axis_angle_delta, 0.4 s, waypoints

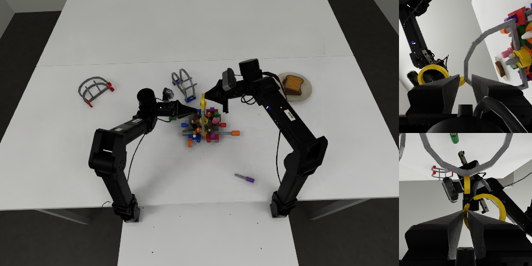R 360 -16 237, 8 93 -35, -100 9 1, 7. L 342 32 170, -9 -100 0, 40 -3 -92, 20. Camera -170 9 908, 49 0 -87, -3 -100 -2

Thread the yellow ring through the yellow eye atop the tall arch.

right position: 0.1 0.0 0.2; rotation: 0.40 -0.91 0.04 1.0; gripper: 0.0
left position: 0.0 0.0 0.0; rotation: 0.04 0.97 -0.26 0.1; gripper: 2.0
